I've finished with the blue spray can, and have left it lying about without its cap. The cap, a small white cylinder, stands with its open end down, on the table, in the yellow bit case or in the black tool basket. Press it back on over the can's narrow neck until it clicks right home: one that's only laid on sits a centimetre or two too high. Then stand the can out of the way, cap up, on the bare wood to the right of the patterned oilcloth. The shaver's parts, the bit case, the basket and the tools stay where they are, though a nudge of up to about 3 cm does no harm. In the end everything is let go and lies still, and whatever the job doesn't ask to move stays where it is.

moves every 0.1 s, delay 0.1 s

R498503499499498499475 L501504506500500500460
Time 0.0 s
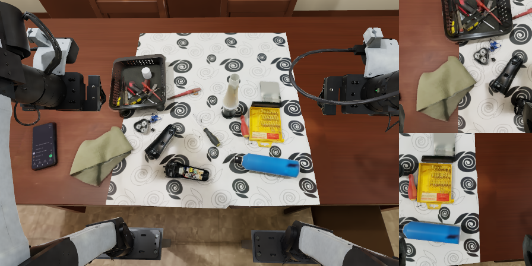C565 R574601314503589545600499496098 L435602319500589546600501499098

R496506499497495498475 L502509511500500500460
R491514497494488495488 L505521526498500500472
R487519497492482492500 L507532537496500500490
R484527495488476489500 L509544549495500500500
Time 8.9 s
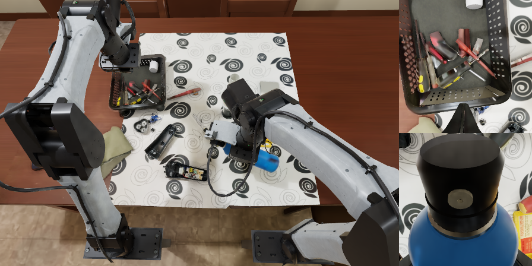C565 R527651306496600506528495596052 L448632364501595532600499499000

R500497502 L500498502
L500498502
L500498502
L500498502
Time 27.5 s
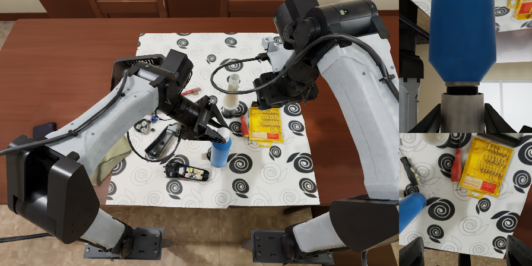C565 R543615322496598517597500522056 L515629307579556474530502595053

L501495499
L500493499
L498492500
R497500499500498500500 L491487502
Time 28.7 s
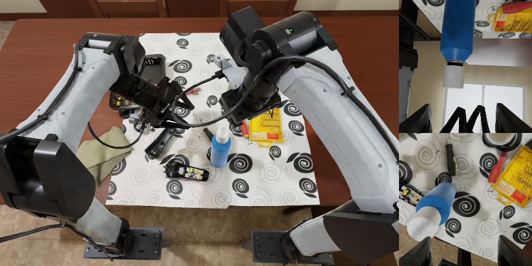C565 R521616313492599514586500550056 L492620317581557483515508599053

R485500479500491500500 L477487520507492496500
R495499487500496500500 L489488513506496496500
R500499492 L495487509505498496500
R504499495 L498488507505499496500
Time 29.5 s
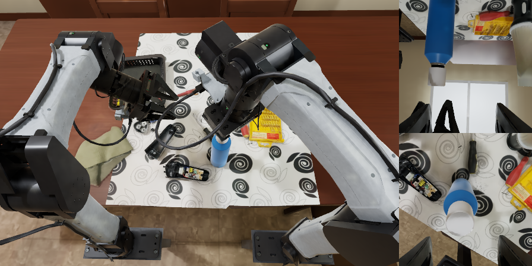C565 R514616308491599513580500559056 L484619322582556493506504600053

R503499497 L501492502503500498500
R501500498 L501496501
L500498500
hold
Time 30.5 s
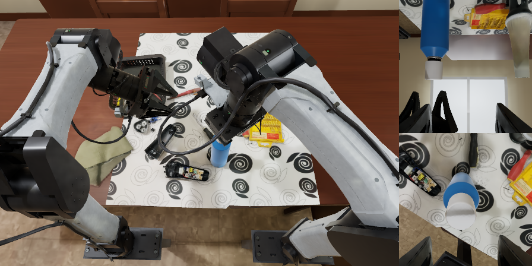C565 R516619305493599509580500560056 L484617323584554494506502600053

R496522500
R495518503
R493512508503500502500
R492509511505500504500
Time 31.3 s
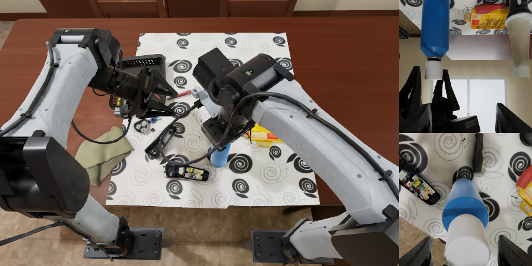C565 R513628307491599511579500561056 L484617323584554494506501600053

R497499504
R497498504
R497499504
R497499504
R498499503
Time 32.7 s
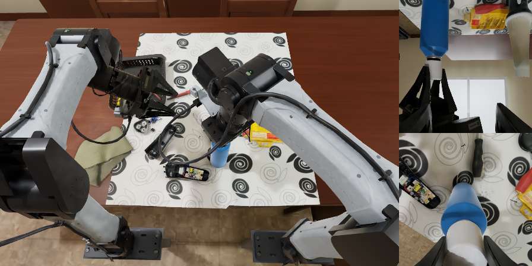C565 R512628308490599513579500561031 L484617323584555494506501600053

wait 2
R500500500
R500501500
R501507500
R501513499
R503520497497500498490
R505524495494500496490
R505527494493500494490
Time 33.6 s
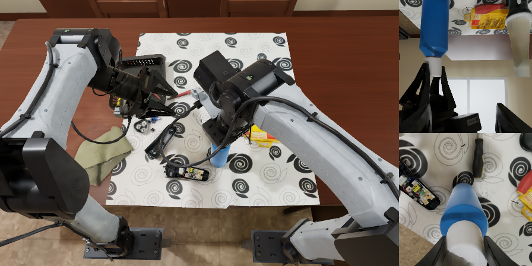C565 R513630308489598514579500561031 L484617323584555494506501600053

R507531492491500493490
R509537490488500491490
R511542488486500489490
R512548485484500487490
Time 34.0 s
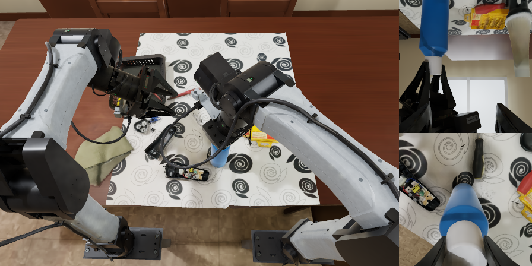C565 R513630307489598514579500561031 L484617323584555494506501600053

R514553483481500486490
R516557480479500484490
R517557478479500484490
R519557476478500483490
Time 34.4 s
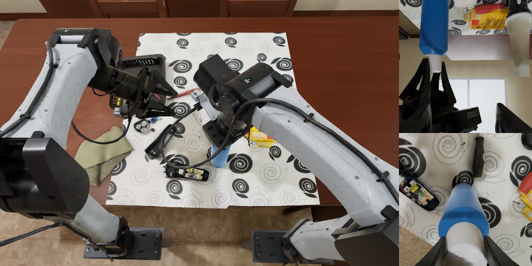C565 R513632307490599513579500561031 L484617323584555494506501600053

R520560475477500482490
R520560475477500482490
R520560475477500482490
R520560475477500482490
R520560475477500482490
R520560475477500482490
R520560475477500482490
R520560475477500482490
R520560475477500482490
R520560475477500483490
R520560475477500482490
R518555477479500484490
R517550479481500486490
R512536485486500490490
R508523491492500494490
R503510497496500497490
R499500503500500500490
R497490505501500501490
R496479506502500502490
R498469506502500502490
R500465505501501501490
R513474511499506499490
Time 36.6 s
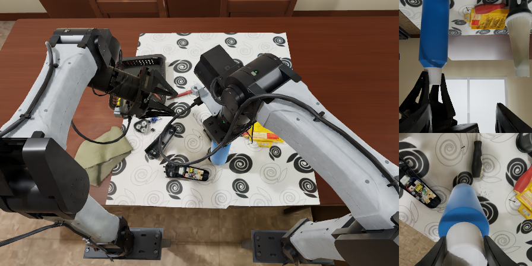C565 R513623307489598514579500561031 L484617323584555494506501600053

R523482520498511499490
R542492532499519499490
R554497538499524500490
R564500537499527500490
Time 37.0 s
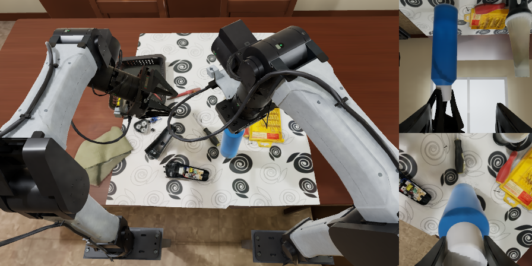C565 R522618313492599515587500549031 L484617323584555494506501600053

R569500534499527500490
R572501527499527500490
R573500523500527500490
R575500515500527500490
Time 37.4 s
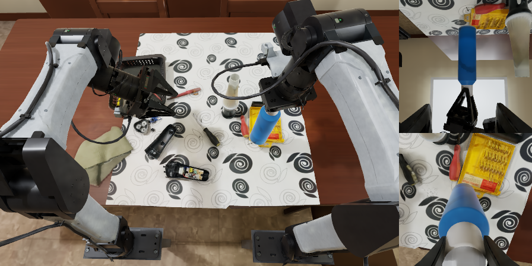C565 R546618322497599517598500518031 L484617323584555494506501600053

R576500510500527500490
R577501503499527500490
R577501498499527500490
R576501491499527500490
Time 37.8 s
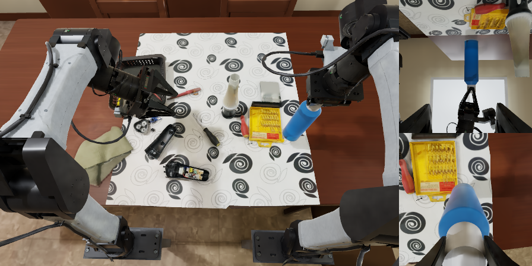C565 R572618324503599517599500485031 L484617323584555494506501600053

R574501485499526500490
R571501479500526500490
R570501475500526500490
R560506475500522501490
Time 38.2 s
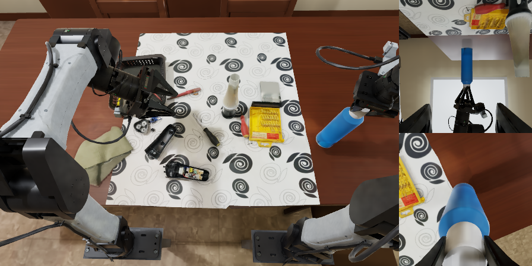C565 R596618318508599515590500456031 L484617323584555494506501600053

R551510478500519501490
R532520488500511501490
R519531494499506501490
R507535496497502502490
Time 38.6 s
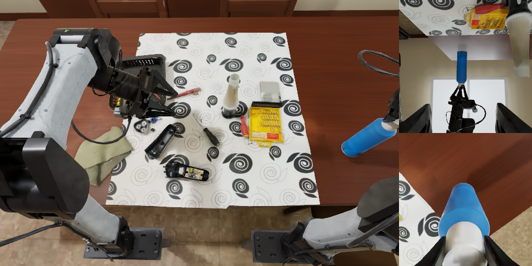C565 R612621311512598515579500439031 L484617323584555494506501600053

R503530496498502502490
R503520496
R502514496
R502508496
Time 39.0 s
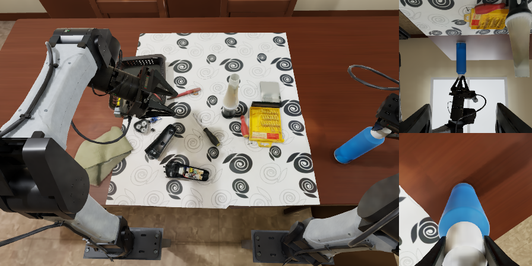C565 R612631311509599512579500438031 L484617323584555494506501600053

R503504497
R503503497
R503503497
R503503497
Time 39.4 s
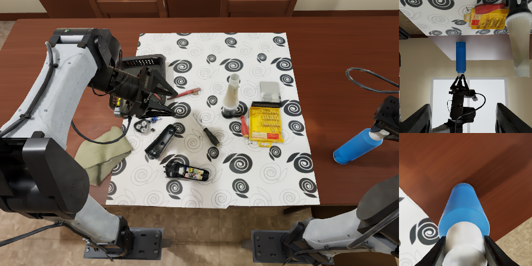C565 R612632311510599512579500438031 L484617323584555494506501600053

R503502497
R503503498
R503502498
R503502498
R502502498
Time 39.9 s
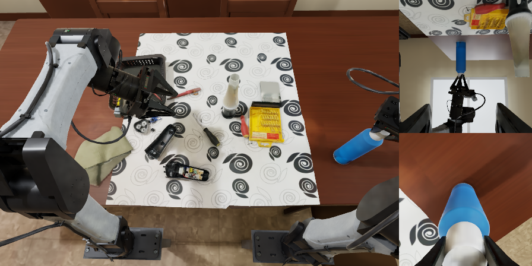C565 R612632311510599513578500438031 L484617323584555494506501600053

R501502499
R501502499
R501502499
R501502499
R501502499
R501502499
R500502499
R500502499
R500502499
R500502499
R500502499499500500531
R500502499499500500531
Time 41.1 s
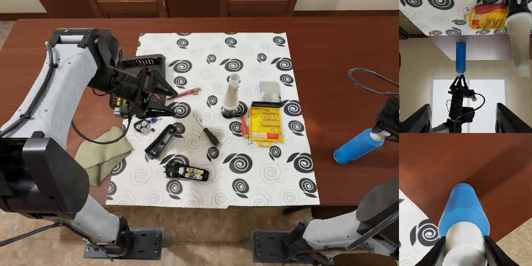C565 R613632310510599514578501437033 L484617323584555494506501600053

R500501499499500500525
R500499502
R499499502
R499499502
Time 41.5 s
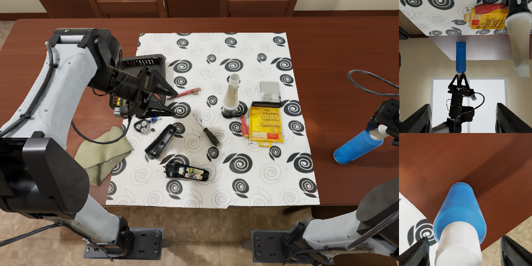C565 R613633310510599512578500437061 L484617323584555494506501600053

R499498502
R500498502
R500494502
R500490502
R498478500503499498500
R497468499505499497500
R495460496508500494500
R493452494511500492500
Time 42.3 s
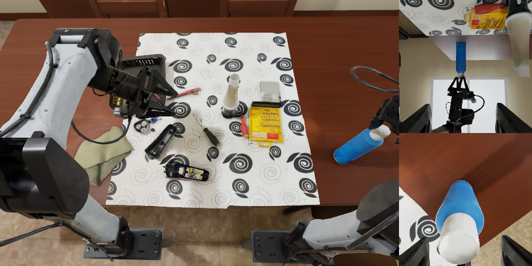C565 R613628309511599513578500437061 L484617323584555494506501600053

R492456492511500491500
R492463493510500492500
R494477495506500495500
R497487497504500497500
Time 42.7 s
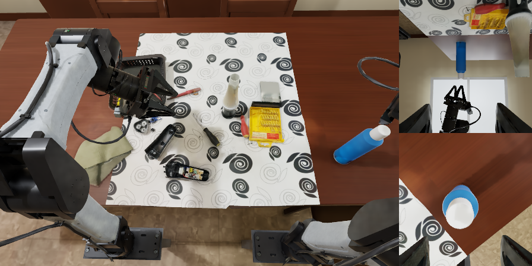C565 R611618307518596522578500437061 L484617323584555494506501600053

R498491498503500498500
R498491498
R498492499
R497492499
R498493499
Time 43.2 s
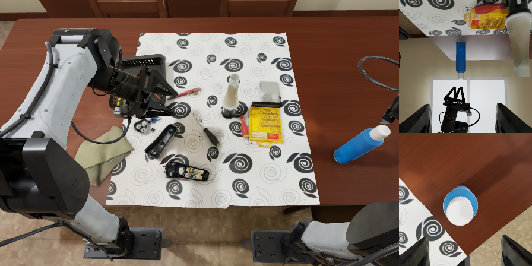C565 R611617307519595523578500437061 L484617323584555494506501600053

R499495499
R500498500
hold
hold
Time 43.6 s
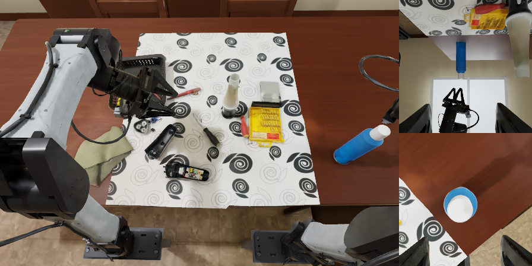C565 R610615306520595525578500437061 L484617323584555494506501600053

hold
hold
hold
hold
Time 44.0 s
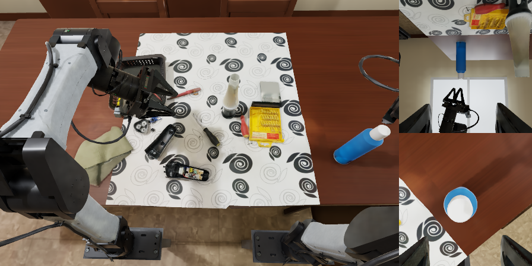C565 R610615306520595525578500437061 L484617323584555494506501600053

hold
hold
hold
hold
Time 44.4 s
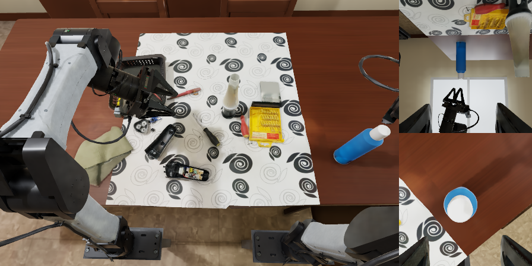C565 R610615307520595525578500437061 L484617323584555494506501600053

hold
hold
hold
hold
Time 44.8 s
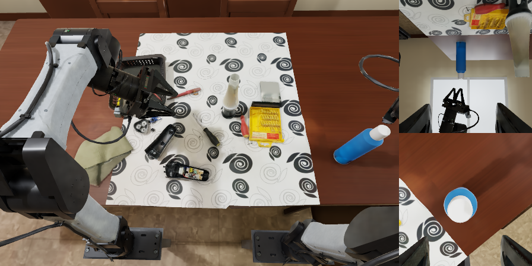C565 R610615307520595525578500437061 L484617323584555494506501600053

done
